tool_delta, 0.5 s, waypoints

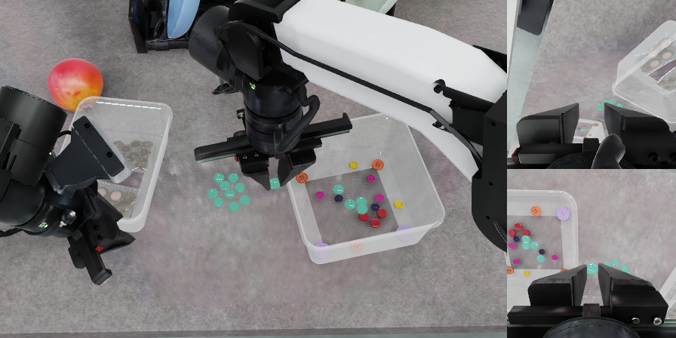R 4 611 378, 0 100 -5, -97 -1 -23, 13. L -170 605 316, 41 88 22, -48 0 88, 29. Camera 717, -3 84 54, 100 3 0

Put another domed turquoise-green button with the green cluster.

R473557535501502501491 L500500500500500500501
